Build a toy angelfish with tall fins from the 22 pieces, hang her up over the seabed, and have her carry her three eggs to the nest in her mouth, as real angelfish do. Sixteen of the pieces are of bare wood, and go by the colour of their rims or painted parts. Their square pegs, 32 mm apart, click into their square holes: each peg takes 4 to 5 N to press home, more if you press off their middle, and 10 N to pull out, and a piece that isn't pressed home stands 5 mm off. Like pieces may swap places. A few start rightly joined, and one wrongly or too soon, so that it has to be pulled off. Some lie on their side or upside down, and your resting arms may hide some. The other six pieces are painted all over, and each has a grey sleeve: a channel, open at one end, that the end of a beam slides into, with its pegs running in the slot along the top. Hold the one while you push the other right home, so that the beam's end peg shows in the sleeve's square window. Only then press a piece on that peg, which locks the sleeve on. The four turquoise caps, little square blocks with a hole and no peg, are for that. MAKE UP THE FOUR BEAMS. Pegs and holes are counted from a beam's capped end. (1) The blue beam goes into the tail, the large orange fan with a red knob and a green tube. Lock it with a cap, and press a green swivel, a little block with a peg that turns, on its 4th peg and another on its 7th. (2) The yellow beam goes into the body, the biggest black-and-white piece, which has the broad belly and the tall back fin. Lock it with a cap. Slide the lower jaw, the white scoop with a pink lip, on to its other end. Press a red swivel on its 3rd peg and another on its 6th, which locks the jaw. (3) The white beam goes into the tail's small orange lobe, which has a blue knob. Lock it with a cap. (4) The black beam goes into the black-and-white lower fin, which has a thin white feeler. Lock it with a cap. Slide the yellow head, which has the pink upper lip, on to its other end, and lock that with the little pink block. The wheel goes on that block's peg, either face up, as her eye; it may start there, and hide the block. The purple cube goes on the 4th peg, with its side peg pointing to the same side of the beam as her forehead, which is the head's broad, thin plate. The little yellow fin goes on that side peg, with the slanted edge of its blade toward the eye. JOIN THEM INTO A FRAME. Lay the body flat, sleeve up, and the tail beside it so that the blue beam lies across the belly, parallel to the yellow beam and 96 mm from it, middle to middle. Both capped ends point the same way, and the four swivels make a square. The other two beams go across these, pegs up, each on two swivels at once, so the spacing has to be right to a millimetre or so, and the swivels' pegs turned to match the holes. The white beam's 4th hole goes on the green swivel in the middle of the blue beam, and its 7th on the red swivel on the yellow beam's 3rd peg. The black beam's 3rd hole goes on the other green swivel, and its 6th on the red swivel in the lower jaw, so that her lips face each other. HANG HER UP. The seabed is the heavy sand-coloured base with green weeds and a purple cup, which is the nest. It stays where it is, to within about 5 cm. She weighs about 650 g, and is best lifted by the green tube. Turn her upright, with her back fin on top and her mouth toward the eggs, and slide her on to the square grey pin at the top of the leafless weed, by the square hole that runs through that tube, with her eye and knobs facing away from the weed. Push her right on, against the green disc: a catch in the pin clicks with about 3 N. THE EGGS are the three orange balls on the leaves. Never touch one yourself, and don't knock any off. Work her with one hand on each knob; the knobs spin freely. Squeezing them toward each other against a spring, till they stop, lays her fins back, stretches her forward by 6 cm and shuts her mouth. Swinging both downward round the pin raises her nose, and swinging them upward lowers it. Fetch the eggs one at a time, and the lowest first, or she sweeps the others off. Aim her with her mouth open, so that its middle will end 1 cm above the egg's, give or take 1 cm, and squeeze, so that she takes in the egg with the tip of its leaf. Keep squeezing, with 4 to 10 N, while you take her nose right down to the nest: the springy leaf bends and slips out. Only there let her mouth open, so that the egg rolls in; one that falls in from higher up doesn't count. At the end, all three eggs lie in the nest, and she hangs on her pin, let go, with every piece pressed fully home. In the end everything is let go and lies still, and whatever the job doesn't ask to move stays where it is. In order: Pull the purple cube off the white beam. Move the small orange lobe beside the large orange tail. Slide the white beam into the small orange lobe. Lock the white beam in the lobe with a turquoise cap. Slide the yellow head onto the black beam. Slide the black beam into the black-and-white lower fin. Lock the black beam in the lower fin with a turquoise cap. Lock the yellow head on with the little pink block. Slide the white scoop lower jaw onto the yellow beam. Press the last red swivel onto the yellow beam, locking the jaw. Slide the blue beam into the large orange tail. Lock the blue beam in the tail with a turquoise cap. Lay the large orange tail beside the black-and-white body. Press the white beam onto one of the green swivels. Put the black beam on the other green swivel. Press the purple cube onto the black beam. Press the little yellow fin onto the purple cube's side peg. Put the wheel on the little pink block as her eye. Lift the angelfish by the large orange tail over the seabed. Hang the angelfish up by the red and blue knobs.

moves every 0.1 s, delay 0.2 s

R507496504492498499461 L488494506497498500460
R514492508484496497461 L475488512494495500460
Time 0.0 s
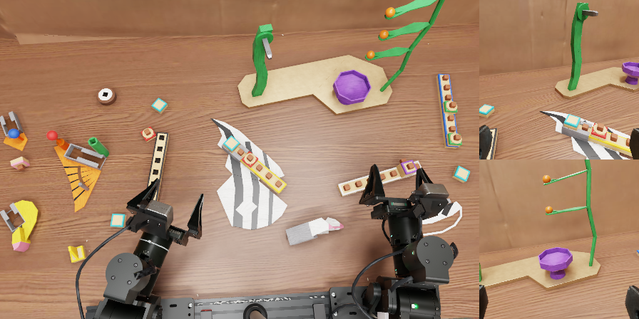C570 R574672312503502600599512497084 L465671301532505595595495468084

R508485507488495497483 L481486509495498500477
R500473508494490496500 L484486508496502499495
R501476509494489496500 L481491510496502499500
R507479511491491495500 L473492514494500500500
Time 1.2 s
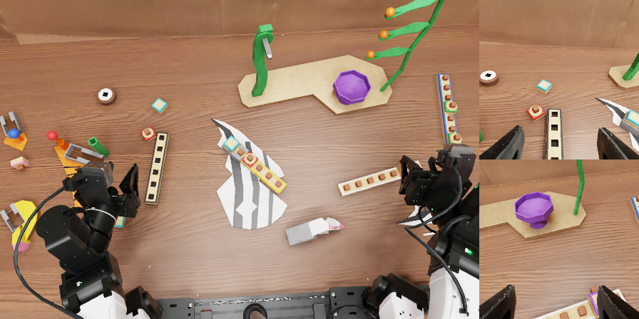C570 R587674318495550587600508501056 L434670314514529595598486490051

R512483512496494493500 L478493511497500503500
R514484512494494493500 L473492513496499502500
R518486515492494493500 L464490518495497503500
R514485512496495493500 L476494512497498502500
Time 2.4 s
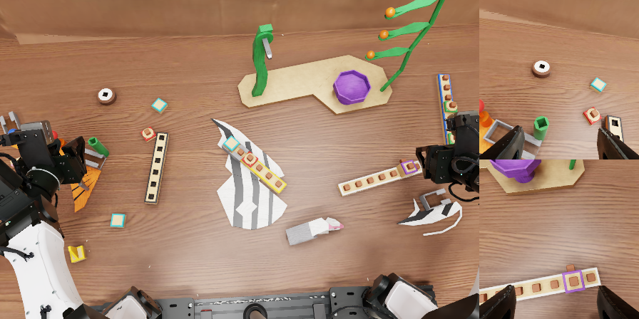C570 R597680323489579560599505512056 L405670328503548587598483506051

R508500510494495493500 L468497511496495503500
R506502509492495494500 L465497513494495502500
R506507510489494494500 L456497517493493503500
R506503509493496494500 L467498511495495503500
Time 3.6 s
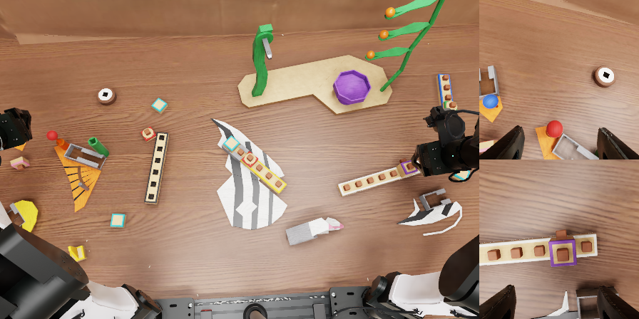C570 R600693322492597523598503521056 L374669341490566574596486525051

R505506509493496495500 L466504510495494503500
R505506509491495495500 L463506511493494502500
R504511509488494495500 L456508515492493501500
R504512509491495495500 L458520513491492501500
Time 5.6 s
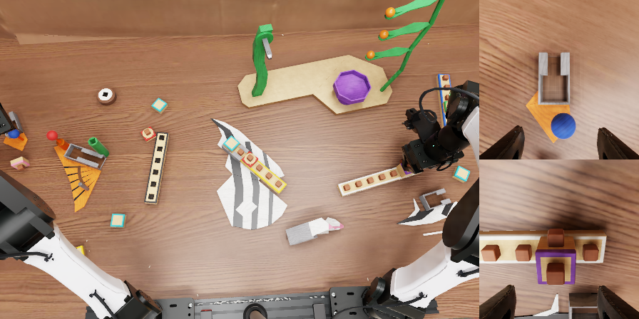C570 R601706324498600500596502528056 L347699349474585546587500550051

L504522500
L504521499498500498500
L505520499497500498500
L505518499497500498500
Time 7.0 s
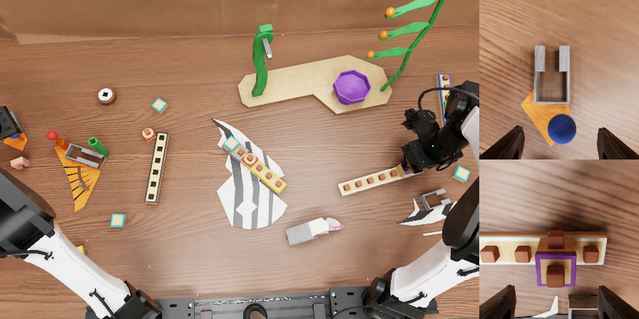C570 R601706324498600499596502529056 L348703349474585545586499550051

L502507499
L502506499
L502506499
L502505499
L502505499
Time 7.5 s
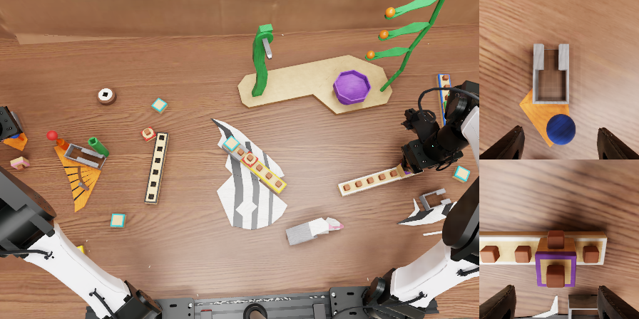C570 R601706324498600499596502529056 L348704349474586545586499551051

L502505499
L502505499
L502505499
L502504499
L501503499
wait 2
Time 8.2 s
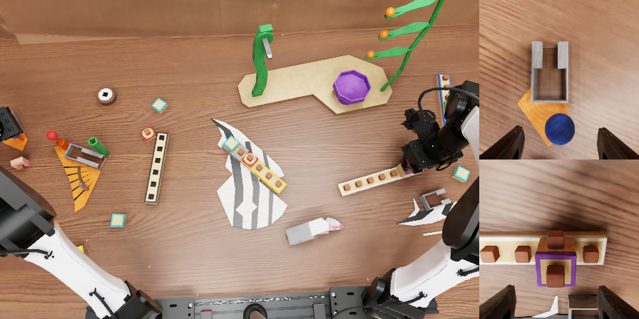C570 R601706324498600499596502529056 L348705349475586544586499551051

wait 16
R499510501501500500500 L499503502
R499518502 L498505503499500501500
R496522497500500500500 L497505504
R495521494 L497506504
R496516494 L497503506
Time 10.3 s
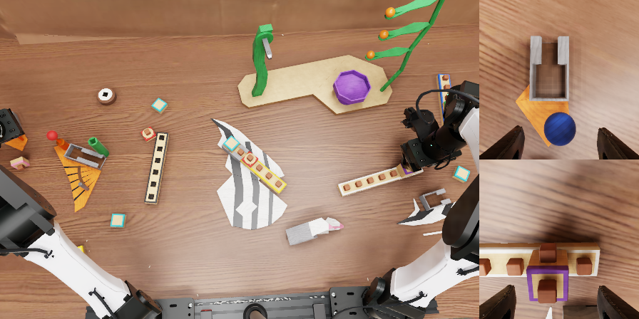C570 R602710326500600503596499529056 L348708349476587542586499551051

R498512495 L497501506
R498510494 L498504505
R498508494 L499507504
R498507494 L499508503
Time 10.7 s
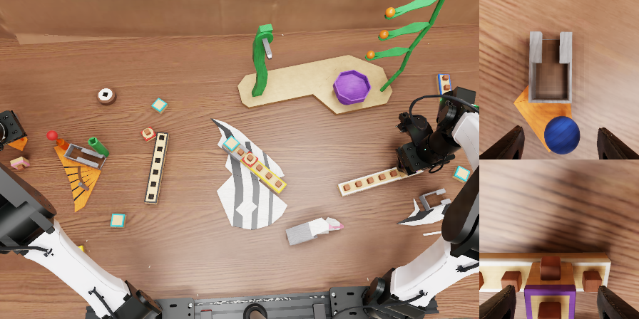C570 R601714326500600503595499530056 L348710349475587542586500551051

R498506495 L499505503
R498506495 L499503504
R498505495 L499502504
R498505495 L499501504
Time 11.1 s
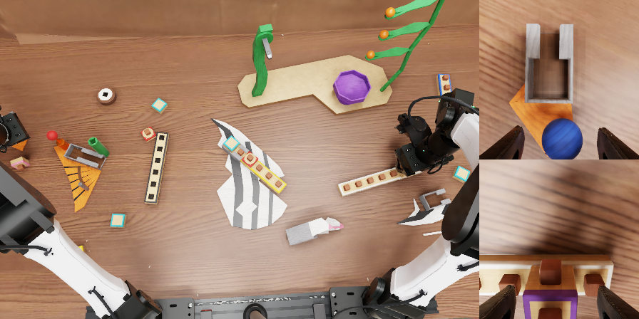C570 R601715326500600503595499530056 L348713349475587542586500551051

R498504494 L499501503
R498504494 L498499504
R498504495 L498498504
R498503495 L499498504
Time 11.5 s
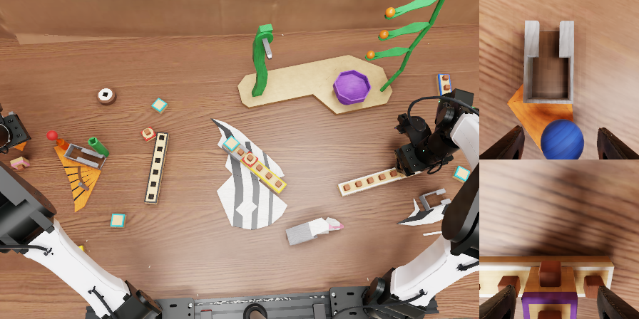C570 R601715325499600503595500530056 L348714349475587542586500551051

R498503495 L498497504
R498503495 L499497504
R498503495 L498497505
R498503495 L498497505
R499503496 L498497505
R499502498 L498496505
L498495505
L499496504
L499496503
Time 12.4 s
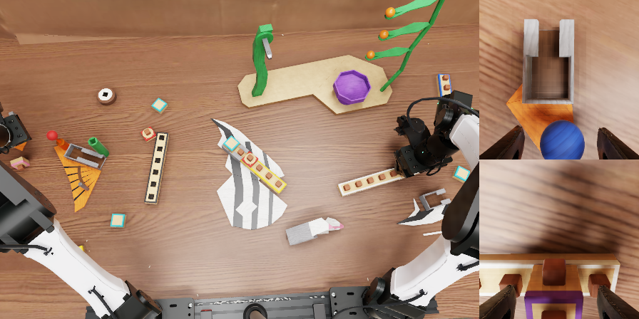C570 R601716325499600502596500530056 L348714349475587542586500551051

L499497502
L499497501
L499497501
L499497501
L499497501
L499497501
L499497501
L499497501
L499497501
L499497501
R500500500500500500460 L499498501500500500460
R500500500500500500460 L499498501500500500460
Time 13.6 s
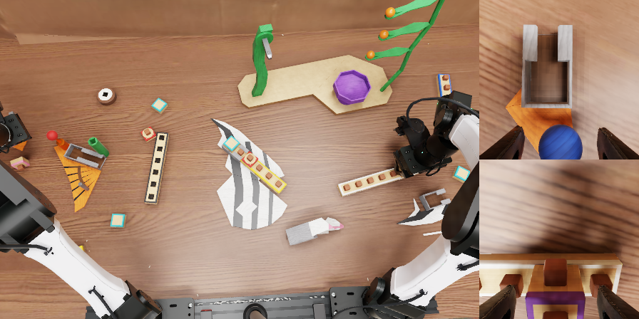C570 R601716325499600502596500529056 L348714350475587543586500551051

R500500500500500500466 L499497501500500500471
R500500500500500500470 L499497501500500500476
R500500500500500500470 L499497501500500500476
R500500500500500500470 L499497501500500500476
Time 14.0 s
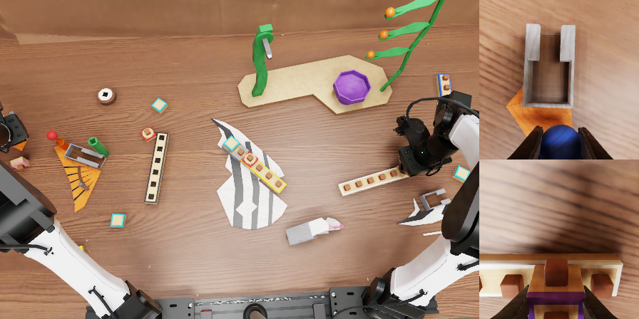C570 R601716325499600502596500529031 L348714350475587543586500551025

R500500500 L499497501
L499498501
hold
hold
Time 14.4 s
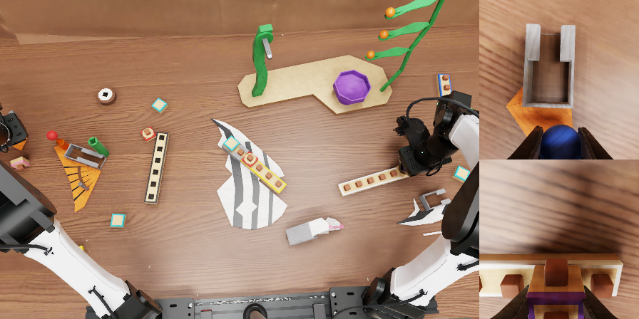C570 R601716325499600502596500529031 L348713350475587543586500551025

hold
hold
hold
hold
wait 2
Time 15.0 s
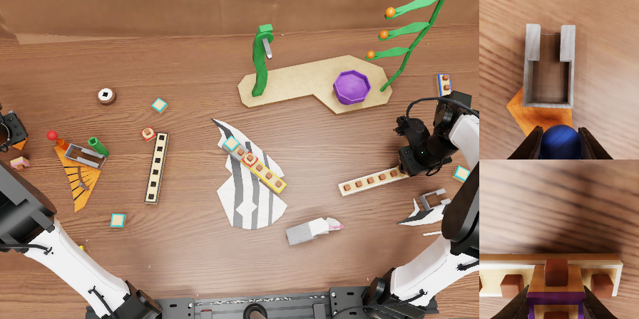C570 R601716325499600502596500529031 L348714350475587543586500551025

L499486502501500501490
L498472503502500502490
L496460505504500503490
L495451506505500504490
L506442494505502504490
L517435483505503504490
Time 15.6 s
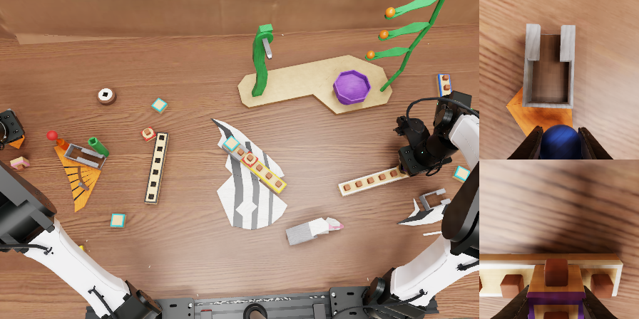C570 R601716325499600502596500529031 L348708350476588542586500551025

L527444473505504504490
L530457470505504504490
L532475469503505502490
L524487477502504500490
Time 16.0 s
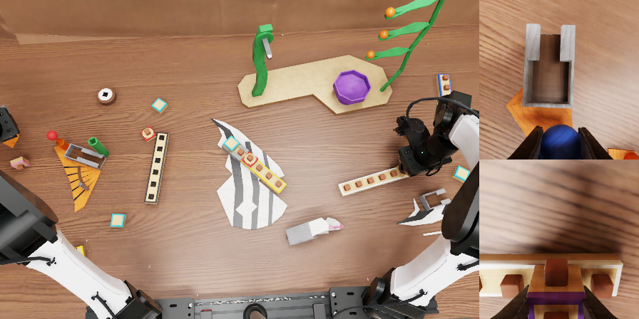C570 R601716325499600502596500529031 L355696342474586544587502549025

L524491478502504500490
L527490476504504501490
L533488470504505501490
L524484480505504501490
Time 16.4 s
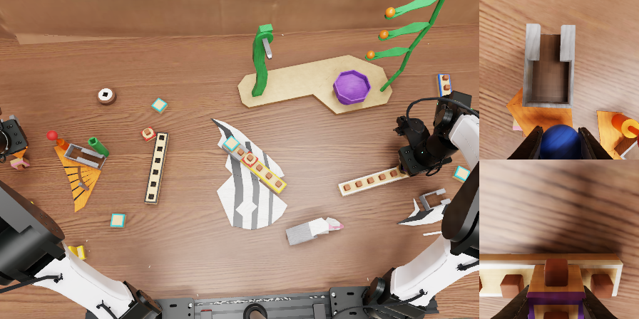C570 R601716325499600502596500529031 L363698335477588542588501547025

L524485480504505501490
L527490477504505501490
L534494469503505500490
L525490478504504501490
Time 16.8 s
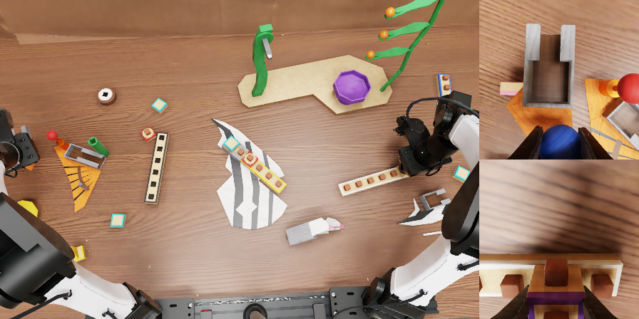C570 R601716325499600502596500529031 L372698326479588543590501543025

L525490480504504501490
L528493477504504501490
L535497471504504500490
L526494480504504500490
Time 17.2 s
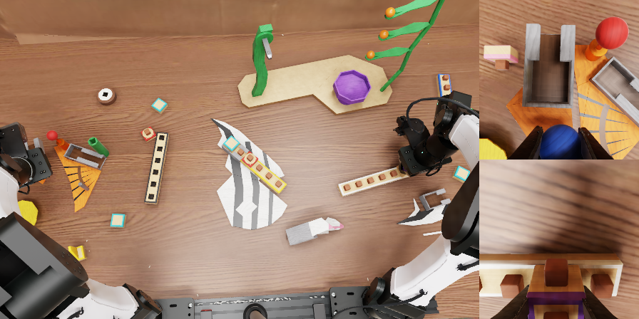C570 R601716325499600502596500529031 L379698320480588543591501541025

L528493483504504500490
L533494481504505500490
L540494477504505500490
L544493483505505500490
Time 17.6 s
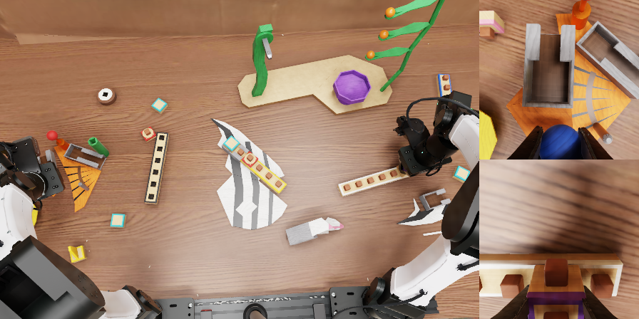C570 R601716325499600502596500529031 L389698311481588543592501539025

L547494487504505500490
L547497487503504499490
L546499493502502499490
L544501499501500499490
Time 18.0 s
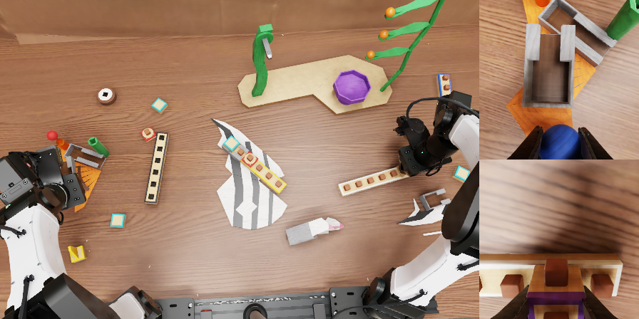C570 R601716325499600502596500529031 L404696309484586548595501531025

L542502503501499499490
L540506504501498499490
L538508505501497500490
L533509506501497500490
